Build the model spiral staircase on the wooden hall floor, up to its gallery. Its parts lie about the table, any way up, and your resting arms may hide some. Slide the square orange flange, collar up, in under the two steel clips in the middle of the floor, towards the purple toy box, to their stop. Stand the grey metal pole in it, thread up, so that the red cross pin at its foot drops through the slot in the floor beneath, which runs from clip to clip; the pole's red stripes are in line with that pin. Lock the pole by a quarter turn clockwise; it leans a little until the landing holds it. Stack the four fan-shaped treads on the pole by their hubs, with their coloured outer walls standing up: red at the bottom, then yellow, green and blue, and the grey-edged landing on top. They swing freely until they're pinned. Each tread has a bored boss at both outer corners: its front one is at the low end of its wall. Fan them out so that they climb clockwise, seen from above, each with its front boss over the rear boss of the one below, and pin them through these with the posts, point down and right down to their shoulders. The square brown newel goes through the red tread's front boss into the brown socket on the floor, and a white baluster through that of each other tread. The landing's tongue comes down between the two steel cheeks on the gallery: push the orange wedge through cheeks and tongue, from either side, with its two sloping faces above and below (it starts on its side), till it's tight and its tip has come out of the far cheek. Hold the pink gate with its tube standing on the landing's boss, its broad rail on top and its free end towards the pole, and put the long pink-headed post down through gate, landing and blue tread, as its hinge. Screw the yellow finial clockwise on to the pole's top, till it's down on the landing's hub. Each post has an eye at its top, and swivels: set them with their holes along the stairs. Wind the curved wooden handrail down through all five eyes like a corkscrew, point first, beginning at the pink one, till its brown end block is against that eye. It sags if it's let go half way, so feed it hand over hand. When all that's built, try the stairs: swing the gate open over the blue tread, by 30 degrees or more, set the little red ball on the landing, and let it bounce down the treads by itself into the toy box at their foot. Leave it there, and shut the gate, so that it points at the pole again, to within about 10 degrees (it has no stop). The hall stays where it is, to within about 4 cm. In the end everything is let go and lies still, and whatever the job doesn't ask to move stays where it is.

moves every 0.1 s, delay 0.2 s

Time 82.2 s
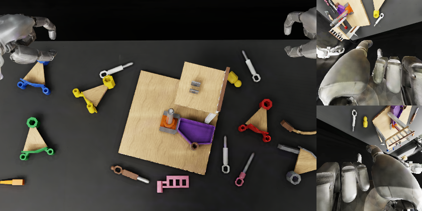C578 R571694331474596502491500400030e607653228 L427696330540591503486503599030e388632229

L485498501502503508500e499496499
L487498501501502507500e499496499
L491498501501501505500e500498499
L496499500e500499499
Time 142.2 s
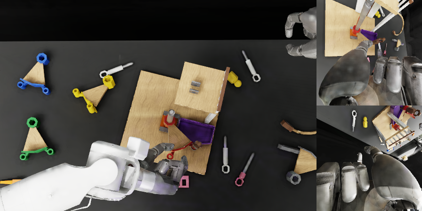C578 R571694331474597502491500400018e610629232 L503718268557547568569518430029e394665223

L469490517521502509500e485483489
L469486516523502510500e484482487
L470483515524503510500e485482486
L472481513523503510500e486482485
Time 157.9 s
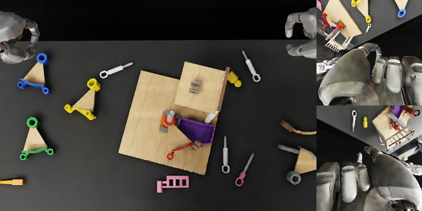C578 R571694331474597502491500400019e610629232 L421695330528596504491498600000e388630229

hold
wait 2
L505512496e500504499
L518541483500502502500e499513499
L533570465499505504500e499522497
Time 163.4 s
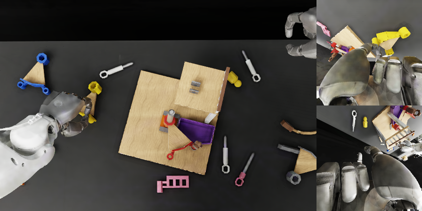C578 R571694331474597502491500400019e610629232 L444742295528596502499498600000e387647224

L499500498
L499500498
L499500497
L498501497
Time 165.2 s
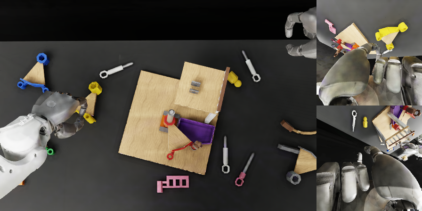C578 R571694331474597502491500400019e610629232 L443732293528596502499498600000e383642219

L494495509e501498502
L479482534500499503500e503493509
L464462560500497504500e507486517
L458439572500496502500e509480521
L460424568501495499500e510477520
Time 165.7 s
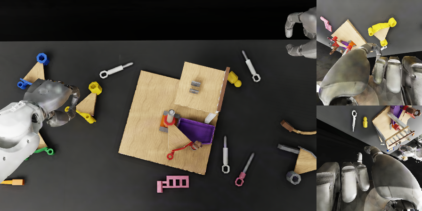C578 R571694331474597502491500400019e610629232 L432720311525597502496499600000e385638223

L470425553502495496500e509478515
L483448531501497497500e506485510
L494480511e503494504
L500497502
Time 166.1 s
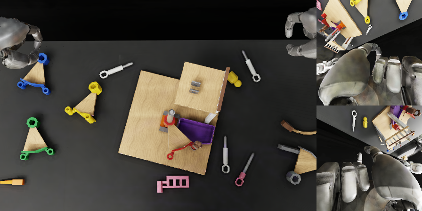C578 R571694331474597502491500400019e610629232 L421696330527596504490498599000e388631228

hold
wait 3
L505512495500501501500e499504499
L518543481500503503500e499513497
L534573461500504504500e498522495
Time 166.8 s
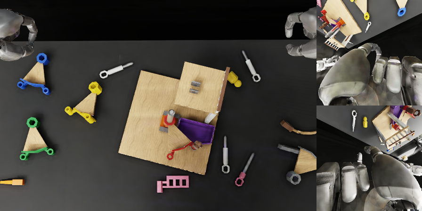C578 R571694331474597502491500400019e610629232 L423700328526596504491498600000e388633228

L546583443499505502500e497527492
L550575434499505498500e498527490
L544556437499503496500e498522490
L528531456499501497500e498513493
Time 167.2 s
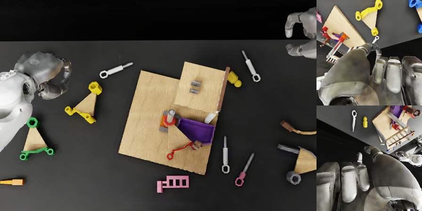C578 R571694331474597502491500400019e610629232 L443731304526596502498498600000e387641226

L510511483e499504497
L501502498
hold
hold
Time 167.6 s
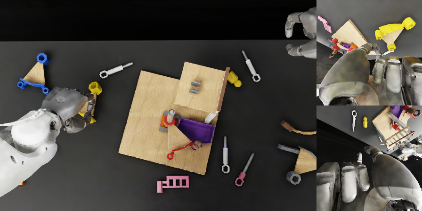C578 R571694331474597502491500400019e610629232 L447737297528596501499499600000e387645224

hold
L500501500
L500503500
L500502500
L500502500
L500503500
L501504500
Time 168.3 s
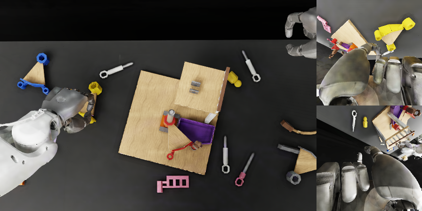C578 R571694331474597502491500400019e610629232 L447738297528596502498499600000e387645224

L500503500
L500502499
L500503499
L500504500
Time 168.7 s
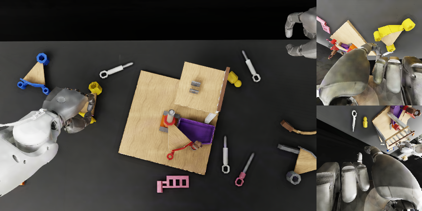C578 R571694331474597502491500400019e610629232 L447739297528596502498499600000e387646225

L501503500
L501502500
L500503500
L500504499
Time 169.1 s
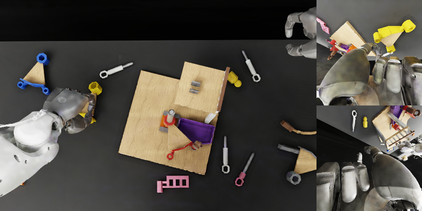C578 R571694331474597502491500400019e610629232 L447740297528596502498499600000e388646225

L501504499
L501503500
L500503500501501499500
L500503500
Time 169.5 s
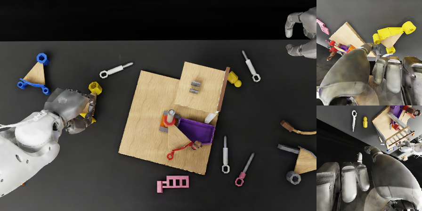C578 R571694331474597502491500400019e610629232 L447741297528596502498499600000e388647226

L500500500
L500500500
hold
hold
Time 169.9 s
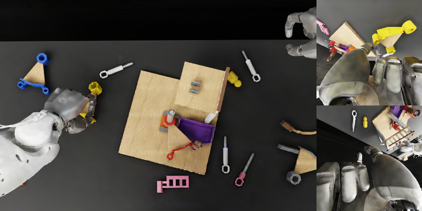C578 R571694331474597502491500400019e610629232 L447742297529596503499497600000e388647226

L498500498
L496500497
L495500497
L496500497
L496500497
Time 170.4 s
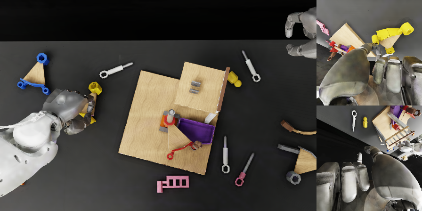C578 R571694331474597502491500400019e610629232 L446742296529596502499498600000e388647225

L496500498
L497500498
L498500499
L498500499
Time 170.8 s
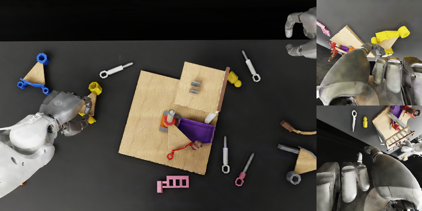C578 R571694331474597502491500400019e610629232 L444742295529596502499498600000e387647224

L497500498
L497500498
L498500498
L498500498
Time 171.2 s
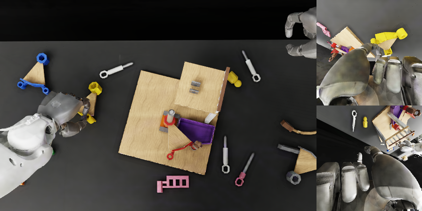C578 R571694331474597502491500400019e610629232 L443742295529596502499498600000e387646223

L497500498
L497500498
L498500498
L498500498
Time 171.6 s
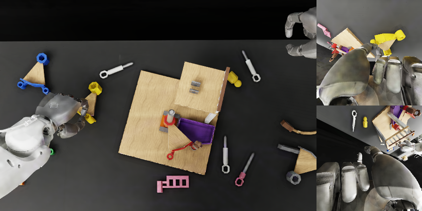C578 R571694331474597502491500400019e610629232 L442742294529596502499498600000e386646222

L498500498
L498500498
hold
hold
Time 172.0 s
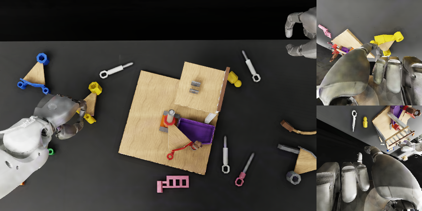C578 R571694331474597502491500400019e610629232 L441742293529596502499498600000e386646222

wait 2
L500494500
L500489500
L499484501
L499480501
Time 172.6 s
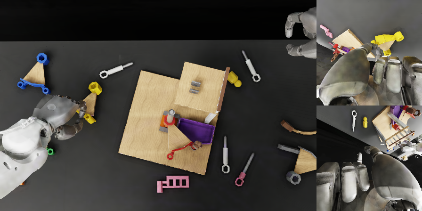C578 R571694331474597502491500400019e610629232 L441740293529596502500498600000e385645220

L499482501
L499486501
L499493501
L499498501
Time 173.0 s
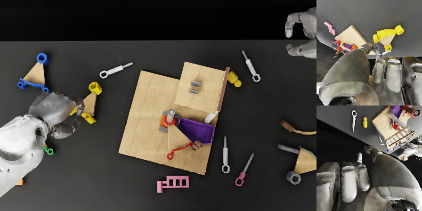C578 R571694331474597502491500400019e610629232 L441733293529596502500498600000e383642218

hold
hold
L495495510e501498503
L481482535500498503500e504494510
L467461560500497504500e507487518
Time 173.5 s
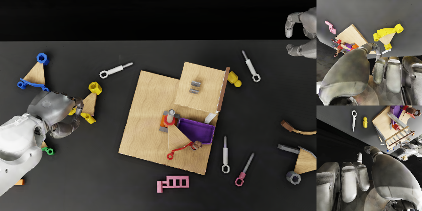C578 R571694331474597502491500400019e610629232 L440731295529596502499498600000e383641219

L462438571500496502500e510480522
L465424568500495499500e510477521
L474425553501495497500e510478517
L486448530501497497500e506485510
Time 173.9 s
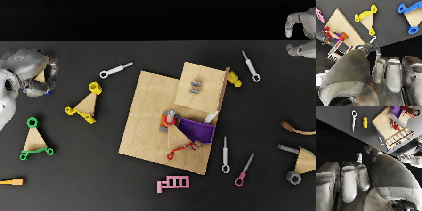C578 R571694331474597502491500400019e610629232 L424708323526597503493499600000e386635225

L496480511e503494504
L500497502
hold
hold
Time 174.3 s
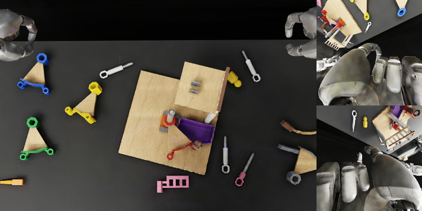C578 R571694331474597502491500400019e610629232 L420695330528596504490498599000e388630229

hold
L502504501499499500500e502501503
L505517505495494501500e509503512
L509533509489489502500e518506524
L515546508485486504500e528510532
L521555504483484506500e535514535
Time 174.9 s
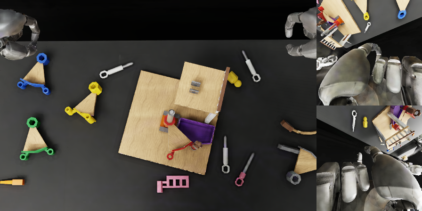C578 R571694331474597502491500400019e610629232 L422702333527596499480507598000e393632235

L526559497481483508500e542519535
L531559489480484510500e547522532
L535554483481486510500e549524526
L537546478483489509500e548524520
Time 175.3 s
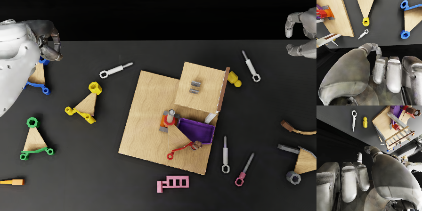C578 R571694331474597502491500400019e610629232 L434729331517595475451531581000e412640249

L535536477485492508500e542521513
L528525480489494507500e534517508
L518515487493497504500e520510504
L507505495497499501500e508504501
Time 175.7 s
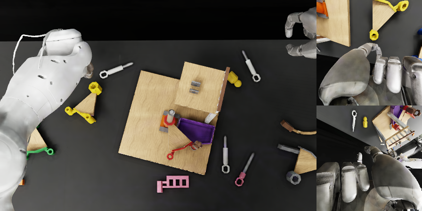C578 R571694331474597502491500400019e610629232 L446743323511591459438539568000e426647254

L501501499
hold
hold
hold
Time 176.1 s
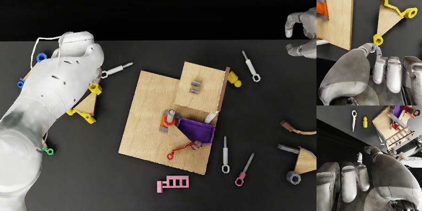C578 R571694331474597502491500400019e610629232 L447744322511590457437540567000e430649255

hold
L500500499500500500540
L500500499500500500540
L500500500500500500539
L500500501500500500519
L500500501500500500508
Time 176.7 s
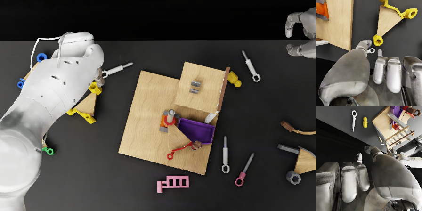C578 R571694331474597502491500400019e610629232 L447744321511590457437540567045e430649255

hold
hold
hold
hold
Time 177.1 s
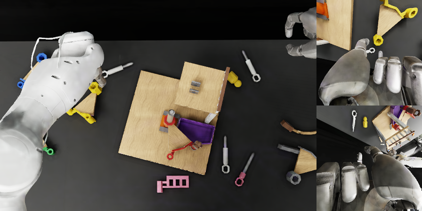C578 R571694331474597502491500400019e610629232 L447744321511589457437540567052e430649255

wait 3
L499501499
L499502498
L499503498
L499503498501500501495
L499503498501500501495e503493503
L499502498e505493503
L501501500
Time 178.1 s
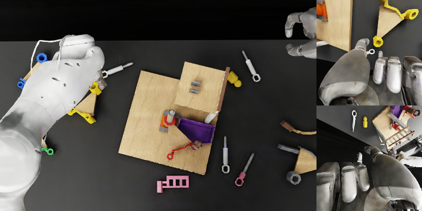C578 R571694331474597502491500400019e610629232 L447746320510590457437539567051e429649255

L500503499
L500502499
L499502499
L499502498e505494503
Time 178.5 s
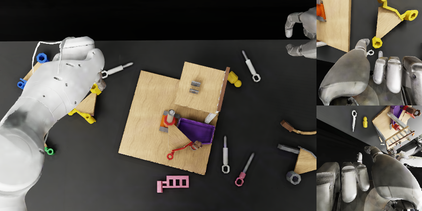C578 R571694331474597502491500400019e610629232 L447746320510590457437539567051e430647256

L499503498e506493503
L501501500
L500502498
L500502498500499500493
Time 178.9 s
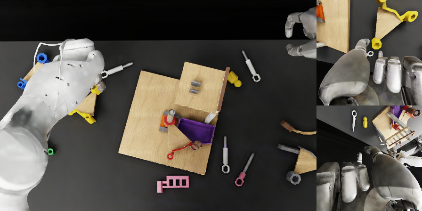C578 R571694331474597502491500400019e610629232 L447748319510590457437539567051e431646256

L499502499500499500493
L499503498e506496502
L499503498e507495503
L501501500
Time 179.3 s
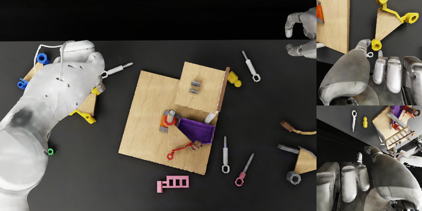C578 R571694331474597502491500400019e610629232 L446749318511590457436539566043e432646256

L500502499
L500503498
L501503498
L500502499e507497502
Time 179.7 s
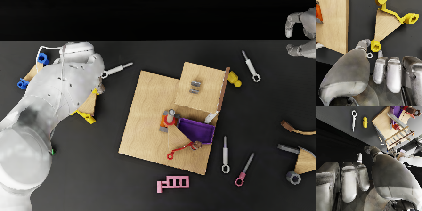C578 R571694331474597502491500400019e610629232 L446750317510590457436539567043e433645257

L500502499e508496502
L502502500
L500502499
L500501499
